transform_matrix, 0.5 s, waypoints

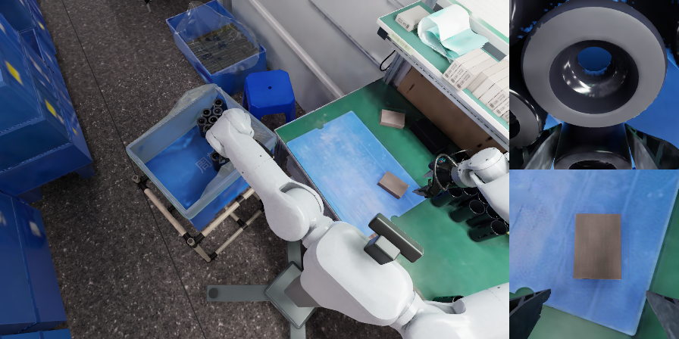R 470 -23 120, -1 34 -94, 100 5 0, 78. L 81 672 -86, -36 19 -91, -46 -89 0, 51. Camera -231 110 1055, 31 31 -90, 71 -71 0
right matrix: -0.049 0.999 -0.015 0.470 0.939 0.051 0.340 -0.023 0.341 0.003 -0.940 0.120; gripper: 0.078
left matrix: 0.812 -0.457 -0.364 0.081 -0.414 -0.890 0.192 0.672 -0.412 -0.005 -0.911 -0.086; gripper: 0.051

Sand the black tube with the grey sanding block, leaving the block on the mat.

right matrix: -0.048 0.999 -0.014 0.470 0.939 0.050 0.340 -0.023 0.341 0.004 -0.940 0.120
left matrix: 0.812 -0.457 -0.364 0.080 -0.414 -0.890 0.192 0.672 -0.412 -0.005 -0.911 -0.087; gripper: 0.066
